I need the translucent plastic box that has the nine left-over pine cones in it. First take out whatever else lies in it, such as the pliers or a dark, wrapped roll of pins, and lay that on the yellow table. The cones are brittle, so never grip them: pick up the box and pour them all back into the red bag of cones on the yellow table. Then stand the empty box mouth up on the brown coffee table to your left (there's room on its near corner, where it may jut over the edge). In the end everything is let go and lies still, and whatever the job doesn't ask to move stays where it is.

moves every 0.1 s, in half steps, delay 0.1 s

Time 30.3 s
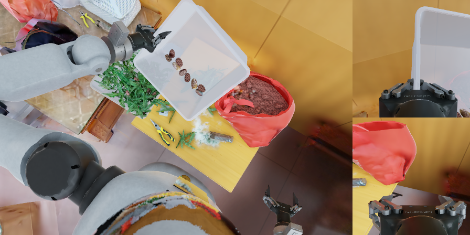C575 R609783245525559577595499470102e550681130 L503693374571545554555513418007e372628295

L624496509519518500493
L623500507517514500493
L624504503517514500493
L625502500519514500493
L623502501518512498493e626476587
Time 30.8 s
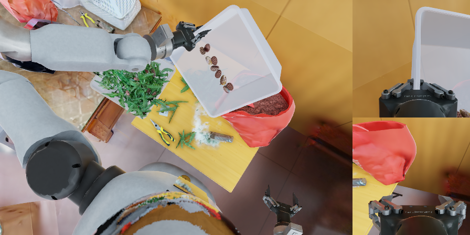C575 R609783245525559577595499470102e550681130 L536693374579536549542526413007e397621325

L625498500518512498493e631480575
L623502501519512500493
L624502503518512498493
L627498504520512495493
L625496506520512497493
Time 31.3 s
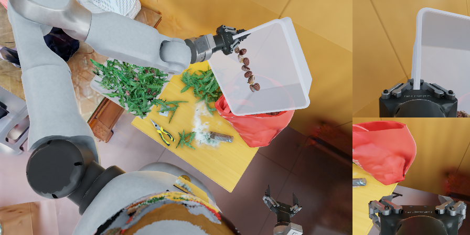C575 R609783245525559577595499470102e550681130 L570694371586527544532539413008e430620340

L625496506520510497493
L626494508520510495493e628504508
L625492506521512495493e626504498
L622492508525512493493
L577488507524510485493
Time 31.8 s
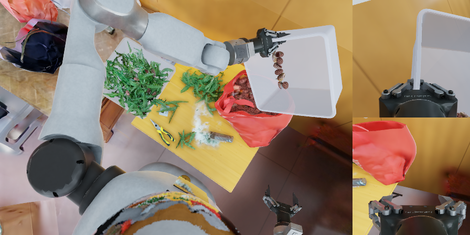C575 R609783245525559577595499470102e550681130 L603694368592517536523552418008e458623342

L535482502523510481493
L496484506519506481493e526506495
L481484500516504479493e520502495
L477488495517504481493
L477490500515504482493
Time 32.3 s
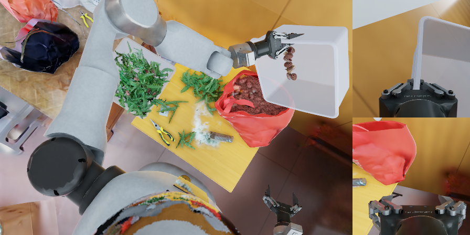C575 R609783245525559577595499470102e550681130 L605690366595494530527561425008e468629341

L477494502512502485493
L477492506512500485493
L476494504510500486493
L473498503510500486493e511516496
L472496499510500486493e513516495
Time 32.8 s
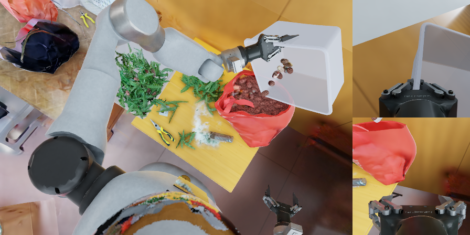C575 R609783245525559577595499470102e550681130 L600688364594479526534563430008e468635340

L473500495510500486493
L470500494510500486493
L469502492510500486493
L466500493512500485493
L465502491512498485493
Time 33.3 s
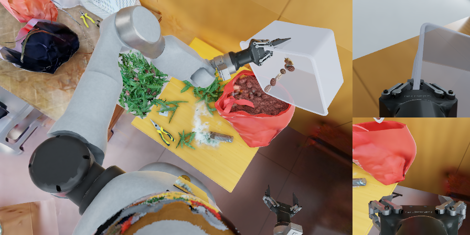C575 R609783245525559577595499470102e550681130 L592689360591465522541565436008e469641339

L468500492508498487493
L471502491509498488493
L481500494506500492493
L489500498505500496493
L494498502
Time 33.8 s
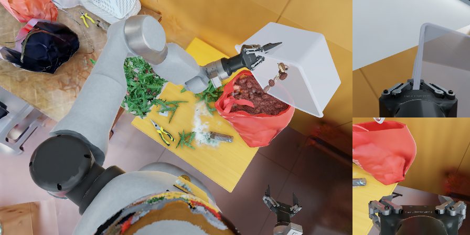C575 R609783245525559577595499470102e550681130 L587689358587456521547564439008e472644337

L497498503
L499496504
L498494505
L498496505
L498496505
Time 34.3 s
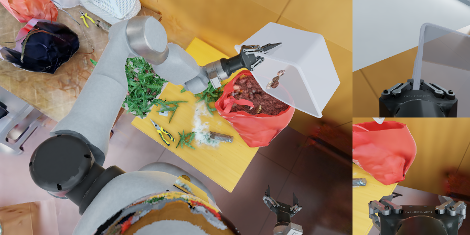C575 R609783245525559577595499470102e550681130 L586689357587456521547564440008e473645337

L499496503
hold
hold
hold
hold
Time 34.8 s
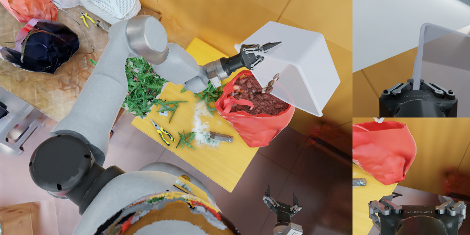C575 R609783245525559577595499470102e550681130 L586689358587455521547565440008e473644337

hold
hold
hold
hold
hold
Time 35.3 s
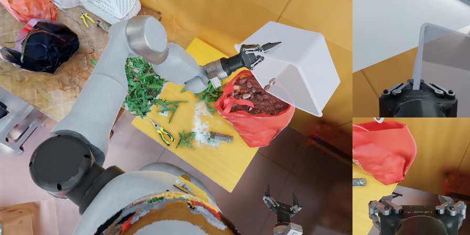C575 R609783245525559577595499470102e550681130 L586689358587455521547565440008e473644337

hold
hold
hold
hold
hold
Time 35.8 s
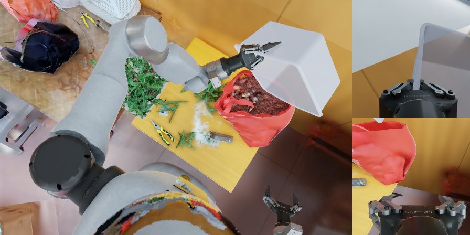C575 R609783245525559577595499470102e550681130 L586689358587455521547565440008e473644337

hold
hold
hold
L492494503498500501493
L486488503494500502493
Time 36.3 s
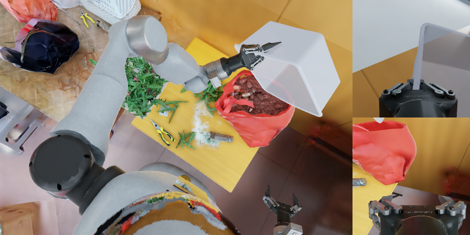C575 R609783245525559577595499470102e550681130 L586688358587455521547564440008e470643338

L455480503482498504493e421476524
L424476501470496506493e383464529
L426484501470494504493
L452490490476498504493
L478498487488502502493e461494503
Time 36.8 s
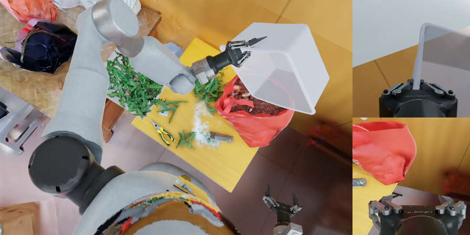C575 R609783245525559577595499470102e550681130 L572684359588464531547554430008e455637342

L490500495e477506500
hold
hold
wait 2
L485502501494498502493
L471506502488498502493
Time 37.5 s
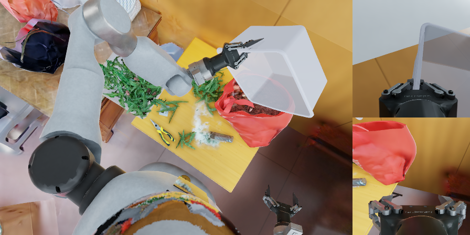C575 R609783245525559577595499470102e550681130 L570685359588466532547552429008e447635342

L437510501477496506493
L411516500465496508493
L387518500455494510493e374460487
L379518494451494511493e356454472
L371516495451494511493
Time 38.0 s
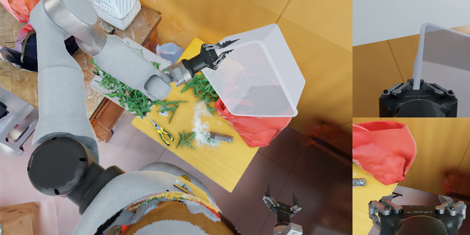C575 R609783245525559577595499470102e550681130 L545689361588486546548532418008e424627338

L376514491450494509493
L383514493454494508493
L390512490458494507493e317504372
L392512494460492506493e293562311
L389506497461488503493
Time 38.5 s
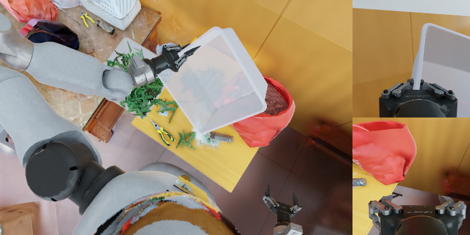C575 R609783245525559577595499470102e550681130 L514696360585516551551501414008e386623311

L388500495463486503493
L387504491463484503493e424590274
L383506488465482502493e459562300
L381506487464478500493
L378510480467476503493
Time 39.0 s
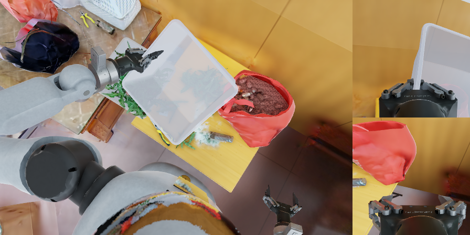C575 R609783245525559577595499470102e550681130 L483700358575538554564476427008e363638261

L376516474467476503493
L379518469468474501493
L377518470473470501493
L381520464475468502493e526486387
L384518461477466502493e534488392
